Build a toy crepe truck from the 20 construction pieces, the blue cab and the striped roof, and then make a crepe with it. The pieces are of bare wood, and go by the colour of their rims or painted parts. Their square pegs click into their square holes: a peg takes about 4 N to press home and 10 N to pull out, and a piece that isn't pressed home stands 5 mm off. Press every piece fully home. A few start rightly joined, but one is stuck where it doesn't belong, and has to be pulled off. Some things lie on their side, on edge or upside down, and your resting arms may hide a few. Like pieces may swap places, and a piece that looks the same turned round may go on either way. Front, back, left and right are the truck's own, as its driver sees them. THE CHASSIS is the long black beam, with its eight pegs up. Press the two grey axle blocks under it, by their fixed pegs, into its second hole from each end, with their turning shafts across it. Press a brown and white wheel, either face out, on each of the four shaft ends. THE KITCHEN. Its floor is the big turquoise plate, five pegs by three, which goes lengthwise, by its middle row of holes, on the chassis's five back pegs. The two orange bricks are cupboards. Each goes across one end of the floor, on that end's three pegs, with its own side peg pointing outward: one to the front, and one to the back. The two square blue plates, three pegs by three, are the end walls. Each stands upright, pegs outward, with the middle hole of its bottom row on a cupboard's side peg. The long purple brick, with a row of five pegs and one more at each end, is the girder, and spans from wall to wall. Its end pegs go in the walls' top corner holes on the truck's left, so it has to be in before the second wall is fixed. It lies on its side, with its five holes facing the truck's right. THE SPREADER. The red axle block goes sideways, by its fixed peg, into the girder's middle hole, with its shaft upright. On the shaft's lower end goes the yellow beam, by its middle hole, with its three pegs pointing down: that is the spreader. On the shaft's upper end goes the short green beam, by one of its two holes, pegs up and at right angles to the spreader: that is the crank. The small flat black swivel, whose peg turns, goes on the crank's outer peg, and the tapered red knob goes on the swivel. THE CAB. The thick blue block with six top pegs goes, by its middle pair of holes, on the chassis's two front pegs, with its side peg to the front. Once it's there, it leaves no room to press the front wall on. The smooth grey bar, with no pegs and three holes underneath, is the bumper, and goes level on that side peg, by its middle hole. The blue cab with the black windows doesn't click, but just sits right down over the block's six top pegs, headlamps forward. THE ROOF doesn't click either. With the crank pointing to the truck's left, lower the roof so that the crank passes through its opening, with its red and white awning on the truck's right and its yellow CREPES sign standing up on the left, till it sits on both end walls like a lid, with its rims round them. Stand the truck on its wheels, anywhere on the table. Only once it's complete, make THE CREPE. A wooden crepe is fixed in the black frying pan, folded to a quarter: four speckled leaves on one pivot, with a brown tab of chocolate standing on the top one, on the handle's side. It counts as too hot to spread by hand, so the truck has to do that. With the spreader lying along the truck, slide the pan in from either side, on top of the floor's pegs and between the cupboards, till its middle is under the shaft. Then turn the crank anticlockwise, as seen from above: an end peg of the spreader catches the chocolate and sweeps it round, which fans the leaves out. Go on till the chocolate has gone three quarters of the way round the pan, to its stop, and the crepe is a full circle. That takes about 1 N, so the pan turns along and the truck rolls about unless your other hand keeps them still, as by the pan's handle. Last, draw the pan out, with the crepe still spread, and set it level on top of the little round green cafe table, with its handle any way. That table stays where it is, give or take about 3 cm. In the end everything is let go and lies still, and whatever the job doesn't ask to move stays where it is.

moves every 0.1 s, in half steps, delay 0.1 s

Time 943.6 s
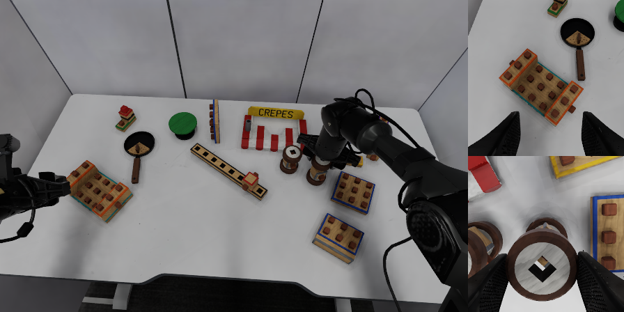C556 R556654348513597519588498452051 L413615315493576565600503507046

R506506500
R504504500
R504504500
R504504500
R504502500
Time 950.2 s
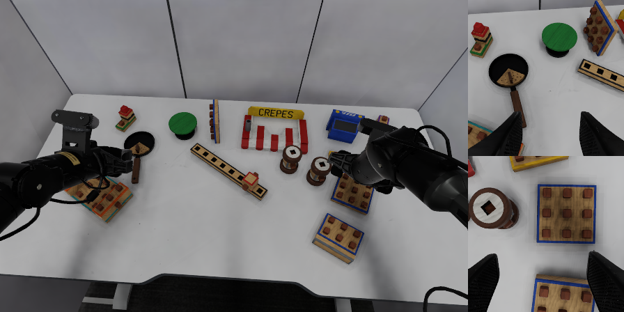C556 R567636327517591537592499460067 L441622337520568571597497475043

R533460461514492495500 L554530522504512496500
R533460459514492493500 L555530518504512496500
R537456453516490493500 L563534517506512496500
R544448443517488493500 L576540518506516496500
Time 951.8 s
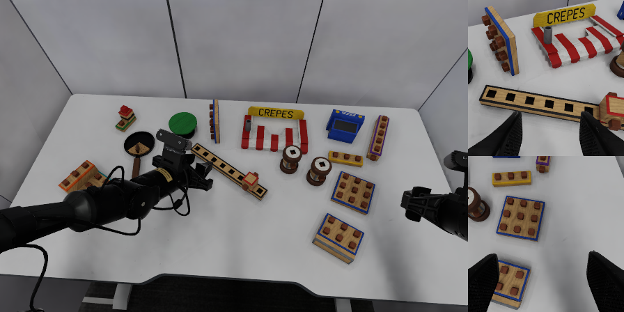C556 R585615303518578560597498475067 L483641342545556570585495448043

R504488480 L545540485506510502500
R503490482504496500500 L543540481508508501500
R501490482504496498500 L548542474508510501500
R503490482 L550542472508510501500
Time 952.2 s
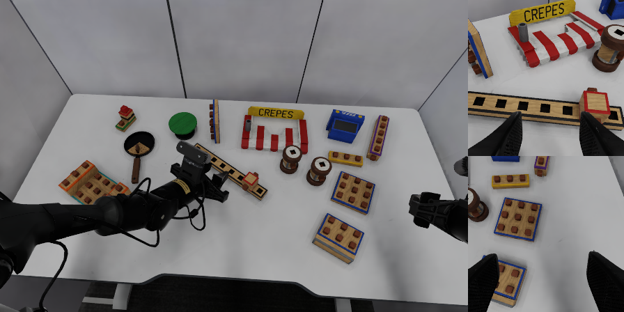C556 R586613300518576563597497476067 L493647339550553569582498442043

R499492486 L542542473508508501500
R499496490 L534536477508506501500
R498498494 L529534480506506502500
R498498494 L515524487504504504500
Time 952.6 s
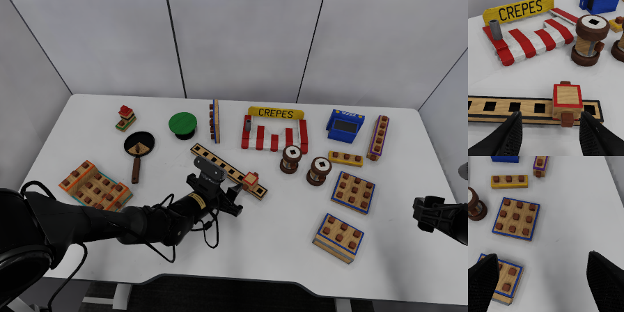C556 R587612299518575564597496477067 L501652335554550568578500438043

R498496494 L512522495
R498498494 L512520499502502502500
R498498496 L514520503
L514516505
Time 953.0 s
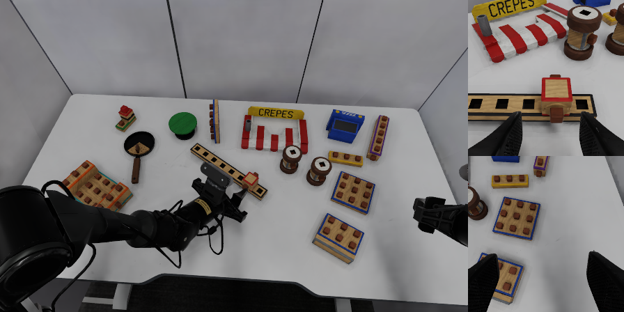C556 R587612298518575564597496477067 L503656334554550568577502436043

L515512507504500500500
L513512507
L513512509
L509510507
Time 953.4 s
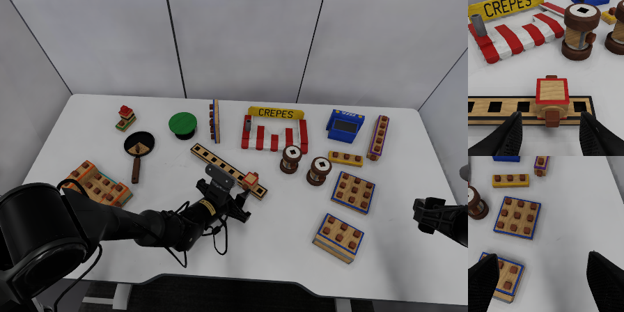C556 R587612298518575564597496477067 L506658335555549568577503436043

L504506506
L502504502
hold
hold
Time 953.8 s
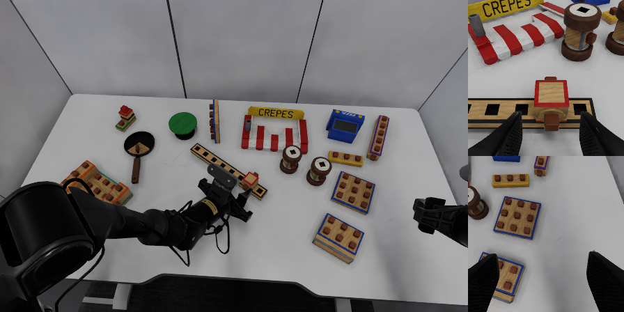C556 R587612298518575564597496477067 L506658335555549568577503436043

hold
hold
hold
hold
hold
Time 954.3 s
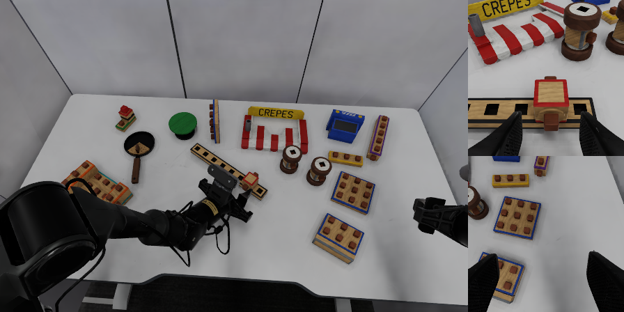C556 R587612298518575564597496477067 L507659336555548568577503436043

L509510513
L518516523500502502500
L520520527
L514518521
L509518517
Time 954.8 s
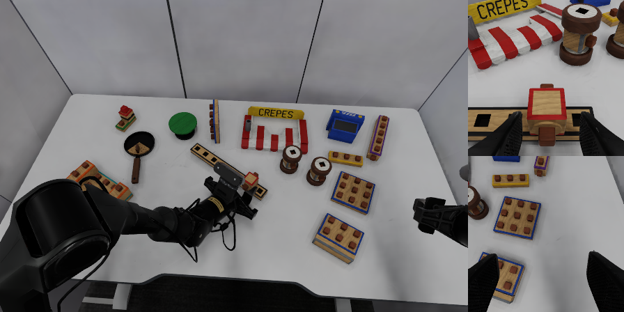C556 R587612298518575564597496477067 L510660338555548568577503436043

L505516516
L505514516
L505514514
L505514514
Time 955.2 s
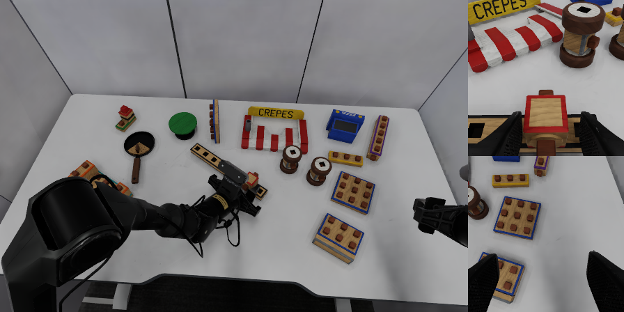C556 R587612298518575564597496477067 L512662341555548568577504436043

L503514512
L501512510
L499510508
L496508506498500502460
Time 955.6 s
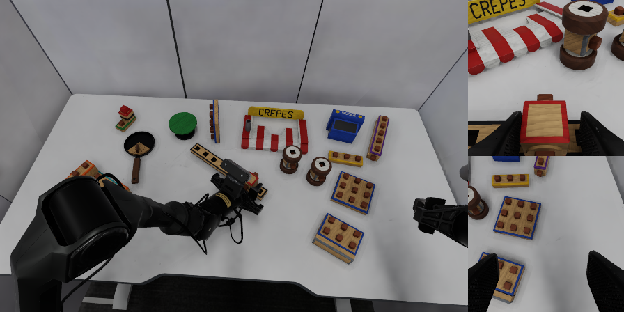C556 R587612298518575564597496477067 L514663342555548568576503436043

L494506504498500502460
L494506502498500502470
L494506502498500502470
L494506502498500502470
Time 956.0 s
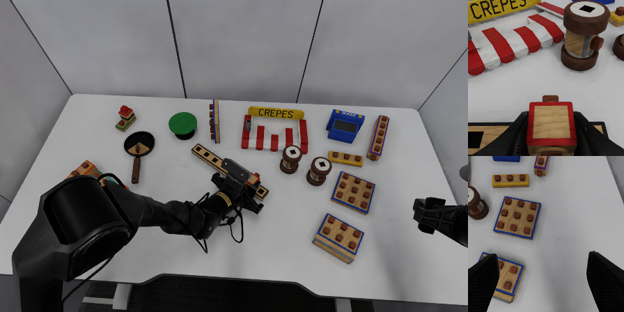C556 R587612298518575564597496477067 L514664343555548569577504436031

L496506500
L496506500
L496506500
L496504500
L496506500
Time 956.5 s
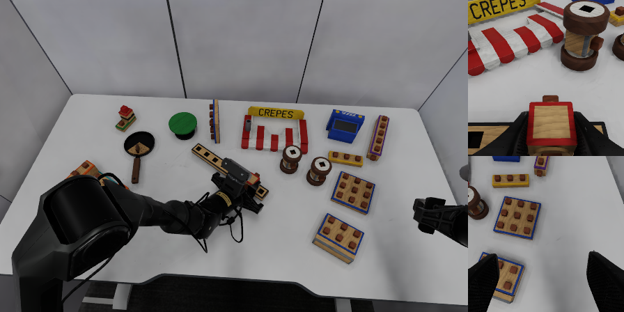C556 R587612298518575564597496477067 L514664343555548568576504436031

L496504500
L496504500
L496504498
L496504498
L496504500
L496504498
L496504498
L498504498
L498504500
L498504500
hold
R502498502502498498500 L498494498
R504496506504496494500 L496484498
R507492510505494490500 L496470498496500498490
R509490513507492487500 L498456498
R509486519509490483475 L496438496493498492490
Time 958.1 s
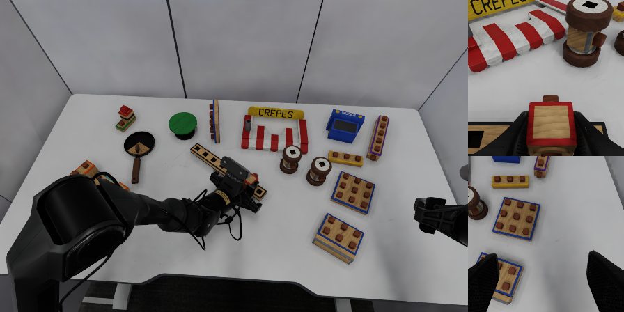C556 R587611299518574565598495479067 L512664342554551567576503435031

R514486523510488477475 L496418494491496487490
R516482527512486471487 L487400493484494479490
R516480531514482467500 L481392489480490475490
R513478533511480465500 L469394486478488478490
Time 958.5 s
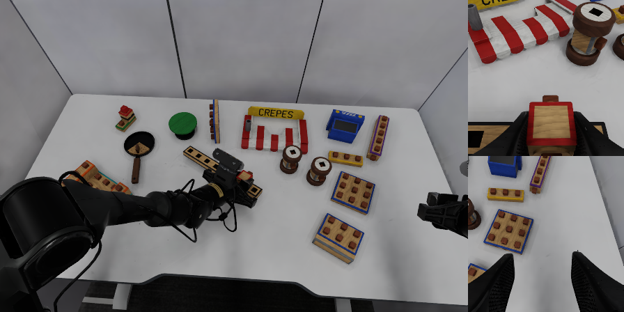C556 R589608302522568570597485483043 L508657341553558562579493439031

R511478533511480465500 L462398481480488479490
R506480530510482469500 L466410480483490483490
R504478530512480467500 L462412479481486483490
R502476532513478463500 L460412477479482484490
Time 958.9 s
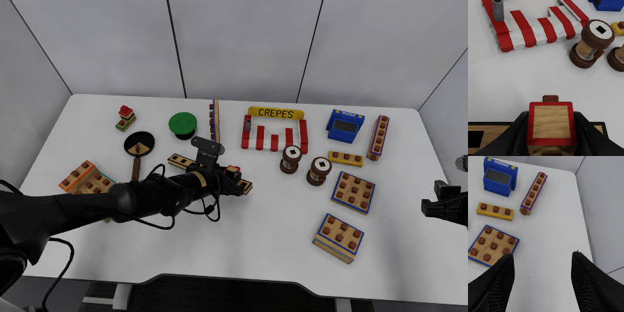C556 R591603306526558577595470491043 L499647337552564556583478448031

R502482526510482471500 L473426484487486487490
R498480528510482469500 L489432483485486483490
R494476531509478465500 L501430484478484480490
R491474535513476459500 L506420479474482476490
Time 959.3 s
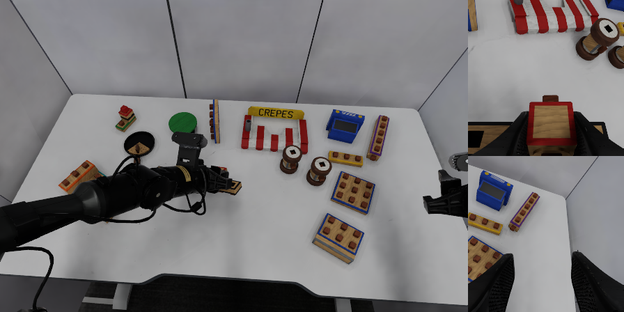C556 R591598309528549583589455497043 L492641333549571551587469461031

R489472537513474455500 L512412475472480474490
R483476537513472455500 L516412469470480472490
R479478536511472455500 L516414467470482472490
R472484532511472455500 L514416469470482472490
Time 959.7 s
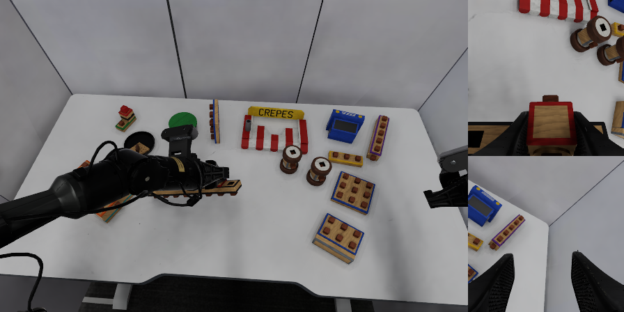C556 R590592314527535590576435503043 L491634327549577541587455480031

R470490528509472457500 L514418473470480472490
R466494527509472457500 L514418473470480474490
R460494525509470457500 L514418471468480474490
R456496523509470457500 L520420466468480474490
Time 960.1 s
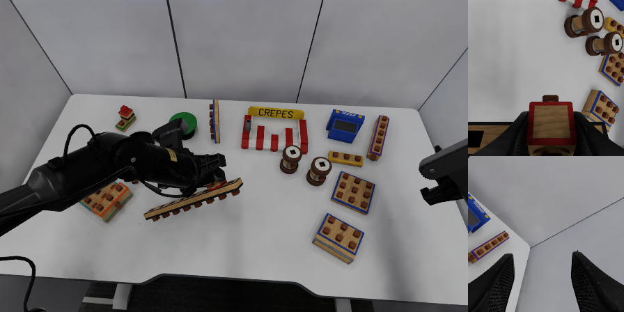C556 R586589317521524595558419507043 L490627321552580529584445501031

R451498522509470457500 L525422464468480472490
R447500520509468459500 L543432465468480472490
R445502518509468459500 L560442465468480472490
R441506514511468459500 L568452469472480474490
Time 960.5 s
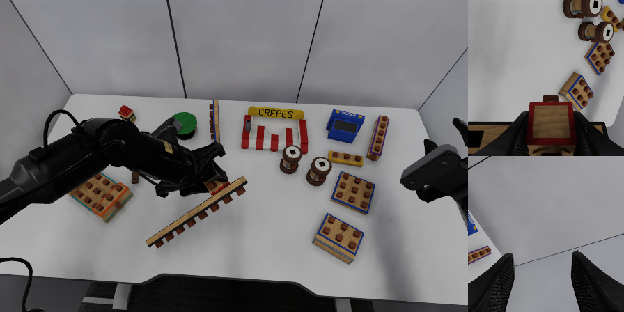C556 R579586320511514598537408509043 L493621315557580518577440524031

R439506511511468459500 L574464466472484476490
R436508507511468459500 L566470469476486480490
R434508505513470463500 L560470473479488482490
R432512501513468465500 L551470478485490483490
